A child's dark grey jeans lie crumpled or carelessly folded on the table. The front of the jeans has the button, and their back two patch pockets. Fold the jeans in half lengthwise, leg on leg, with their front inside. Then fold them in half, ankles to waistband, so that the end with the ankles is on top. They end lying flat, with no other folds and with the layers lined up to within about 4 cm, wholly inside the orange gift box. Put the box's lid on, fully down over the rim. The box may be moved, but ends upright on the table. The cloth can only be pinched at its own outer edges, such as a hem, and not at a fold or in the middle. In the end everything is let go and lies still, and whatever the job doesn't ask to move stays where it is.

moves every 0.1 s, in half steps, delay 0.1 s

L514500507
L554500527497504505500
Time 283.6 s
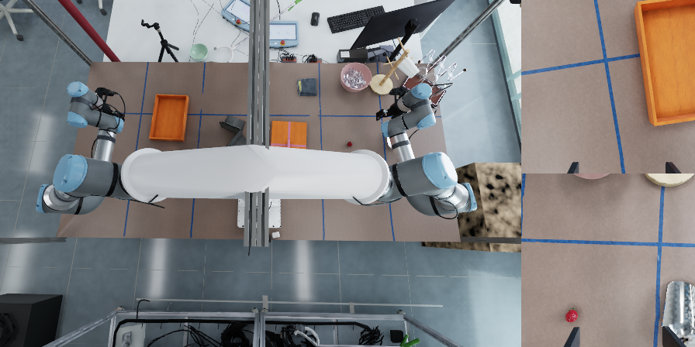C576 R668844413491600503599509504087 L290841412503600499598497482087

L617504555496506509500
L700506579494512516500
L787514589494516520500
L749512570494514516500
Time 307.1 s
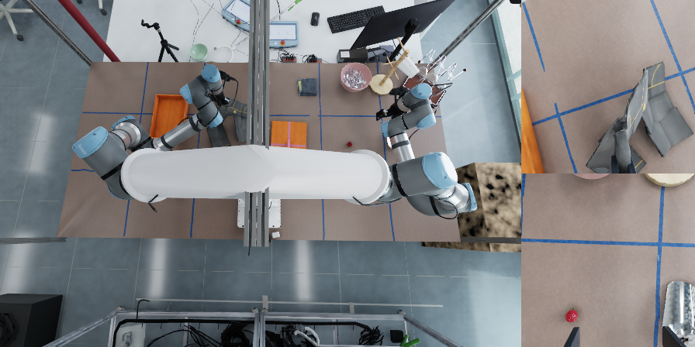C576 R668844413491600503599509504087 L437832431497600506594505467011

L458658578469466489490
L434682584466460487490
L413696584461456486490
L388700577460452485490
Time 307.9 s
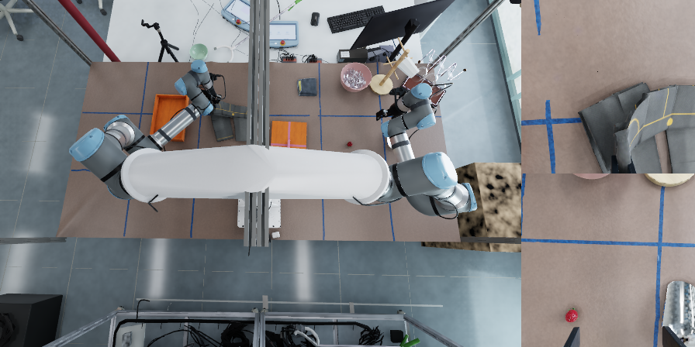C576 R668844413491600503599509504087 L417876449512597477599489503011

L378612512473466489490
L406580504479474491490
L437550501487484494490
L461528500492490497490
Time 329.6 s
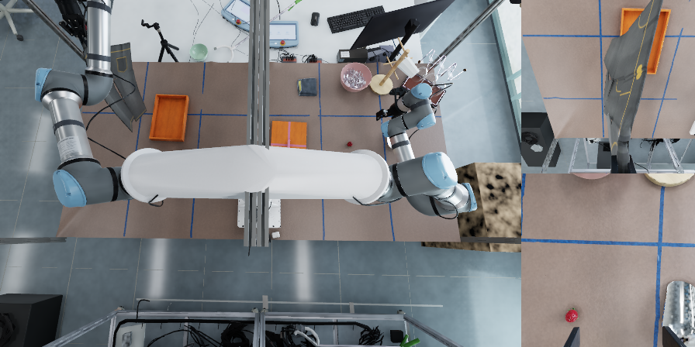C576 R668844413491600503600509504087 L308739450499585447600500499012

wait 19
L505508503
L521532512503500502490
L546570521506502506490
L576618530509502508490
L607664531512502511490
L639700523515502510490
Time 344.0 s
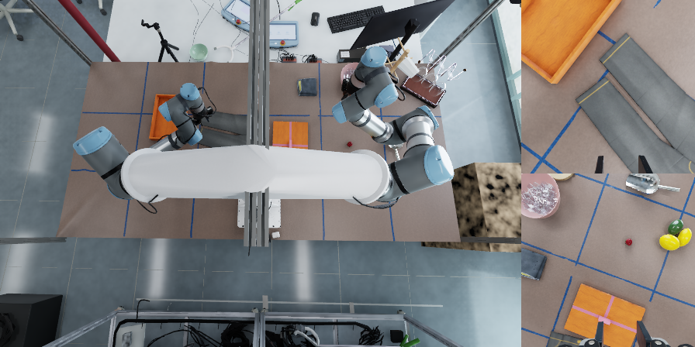C576 R592774401500600501533501405039 L415840406500600500580500561040

L435724475500428500500
L424720463500428500500
L417708454500430500500
L414688449500436500500
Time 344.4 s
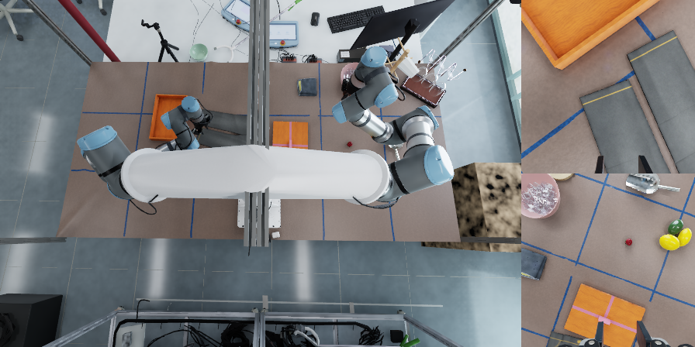C576 R592774401500600501533501405039 L408866405500600500558500581040

L417662447500442500500
L427632451500452500500
L442596461500464500500
L461562472500478500500
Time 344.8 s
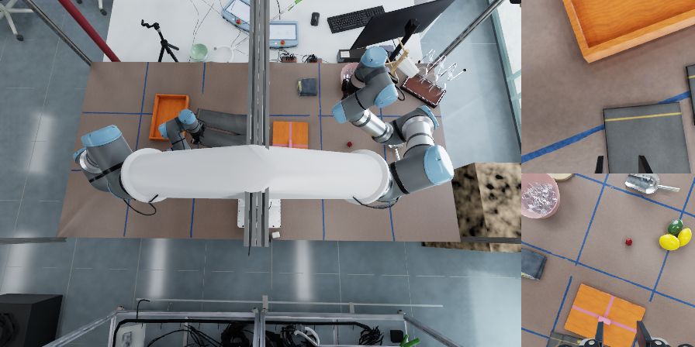C576 R592774401500600500532501405039 L399887399500600500537500593040

L478536483500488500500
L488518489500494500500
L494510494
L497506498
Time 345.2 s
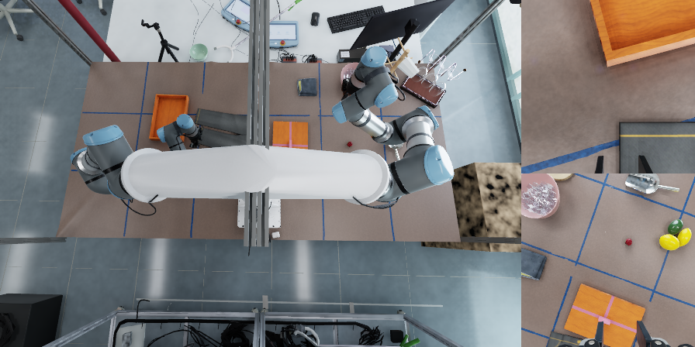C576 R592774401500600500532500405039 L395892396500600500530500595040

L498504499
hold
hold
hold
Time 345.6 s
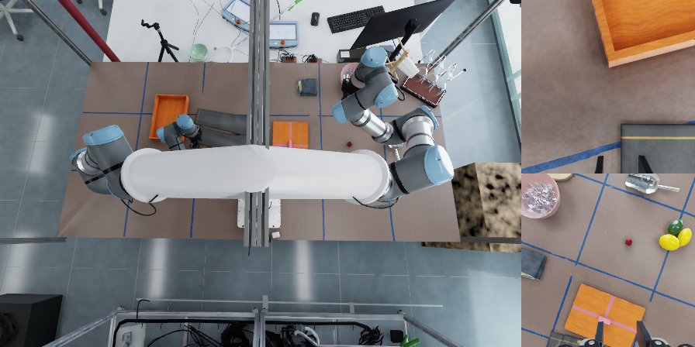C576 R592774401500600500532501405039 L395893396500600500529500596040

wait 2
R496504502
R488514511499502497500
R472534524498504496500
R452558540496506492500
R429586556495508489500
R405616566496510488500
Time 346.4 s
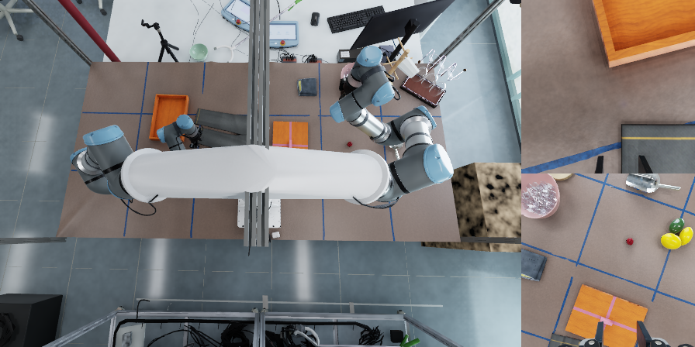C576 R589777403501600500531499405039 L395893396500600500529500596040

R380646571497512486500
R355678569499514487500
R333708559501516488500
R367670541501512491500
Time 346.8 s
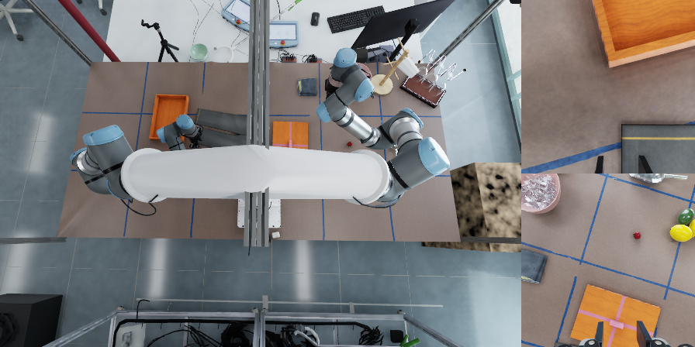C576 R576793412507600498526497404039 L395893396500600500529500596040

R351688525502514494500
R337710506503516495500
R367670500502512497500
R346698481504514498500
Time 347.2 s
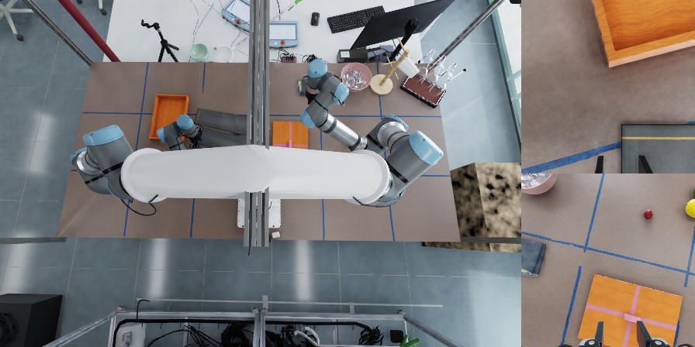C576 R558815416510600499520497402039 L395893396500600500530500596040

R330720456504516501500
R362680458503514502500
R345702433504516505500
R338714408503518507500
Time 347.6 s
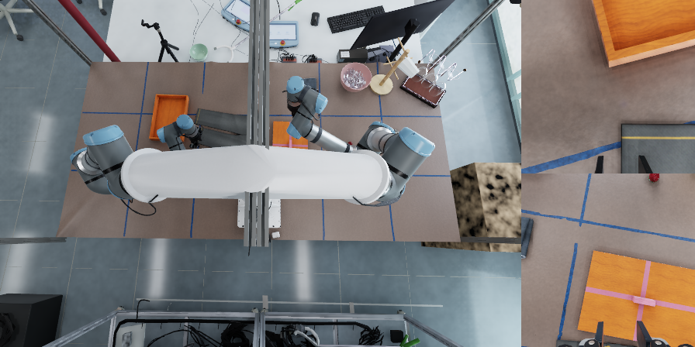C576 R539838414510600500514499401039 L395893396500600500530500596040

R371672419502514504500
R363686396503516507500
R364688375502518508500
R393648397502514508500
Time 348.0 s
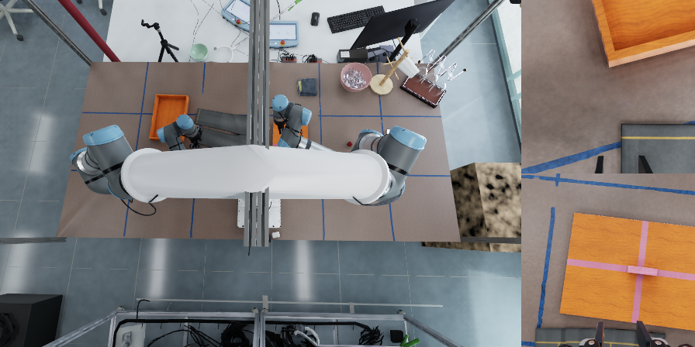C576 R520863402507600501507500400039 L395893396500600500530500596040

R393652380501516510500
R399644374499516509500
R405638369499516509500
R418622378499514509500
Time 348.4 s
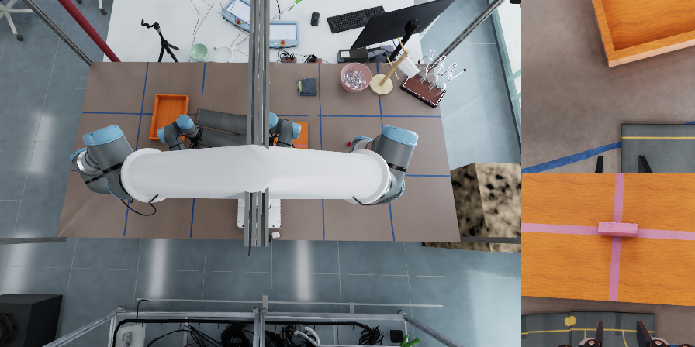C576 R508879390504600501501501400039 L395893396500600500530500596040

R439594401498512506500
R461562433499508504500
R479538459
R491520477
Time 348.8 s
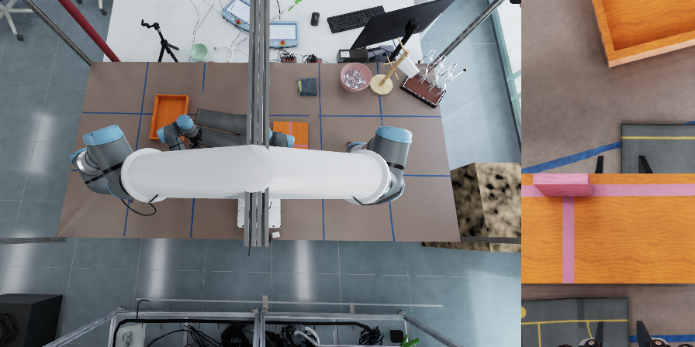C576 R499891378501600500496501400039 L395893396500600500530500596040

R497512486
R500508493
R502506494
R501504496
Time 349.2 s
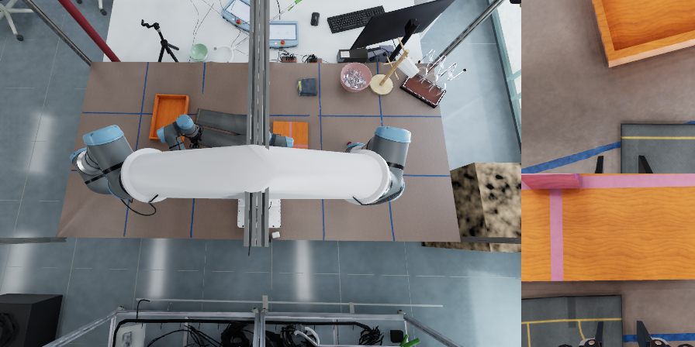C576 R498892377500600501495501400039 L395893396500600500529500596040

R502502497
hold
hold
hold
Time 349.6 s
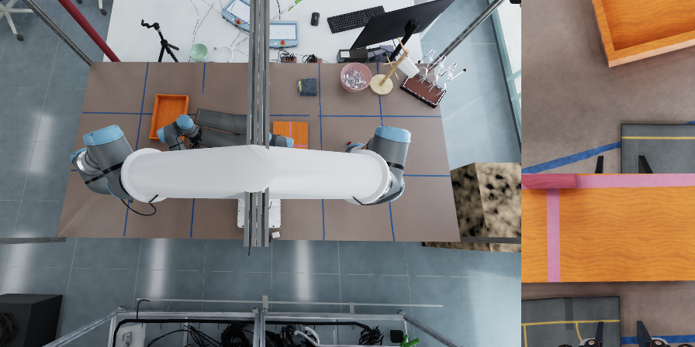C576 R499893376500600500495500400039 L395893396500600500529500596040

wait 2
R499500502 L500502500
R499502502499498502500 L500504500
R498504503 L502506501
R498506503499496502500 L502508501
R499508504 L502508501500498500500
R501510506500496500500 L503508502
R501510506 L503508502
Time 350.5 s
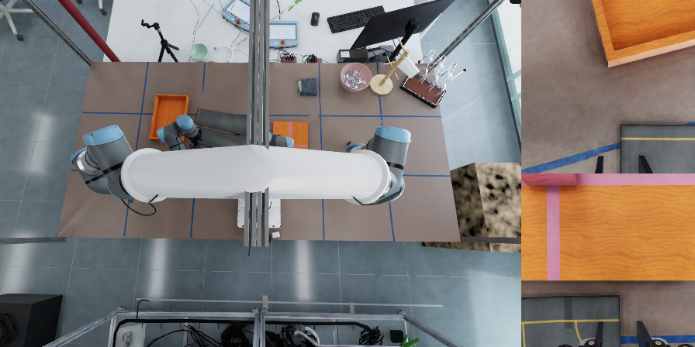C576 R498893376500600500496500400039 L395893396500600500529500596040

R501508506 L502508501
R501508506500496500500 L503508499
R499508504 L503508499
R499508504 L503510499500498500500
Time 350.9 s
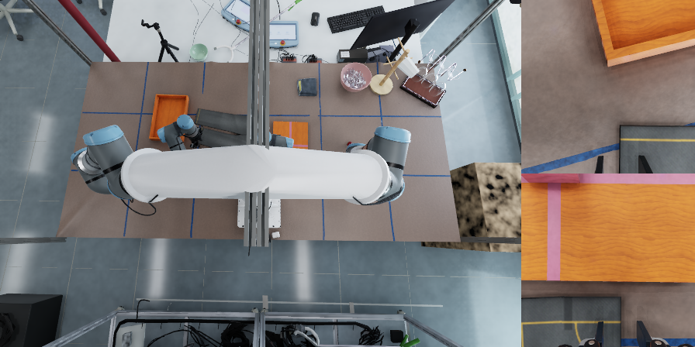C576 R499894376500600500498500400039 L395894397500600500529500596040

R499508504500496500500 L504510501
R499508504 L503510502
R499508504 L503510502
R498508506500496500500 L503510502
